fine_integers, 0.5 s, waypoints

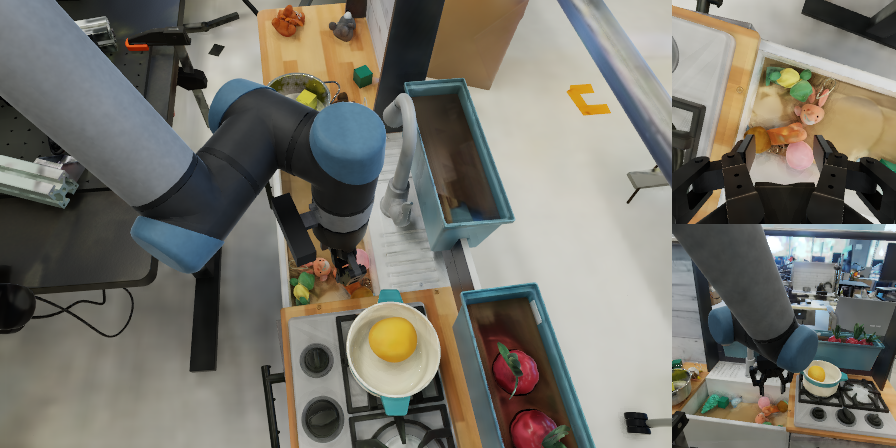R 599 -229 43, -4 -4 -100, -36 93 -2, 52. Camera 580 -488 669, 3 46 -89, 100 -5 1
59904,-22860,4326,5664,-30408,450,5227

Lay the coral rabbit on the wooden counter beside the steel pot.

58342,-19551,-694,2206,-30622,714,5240
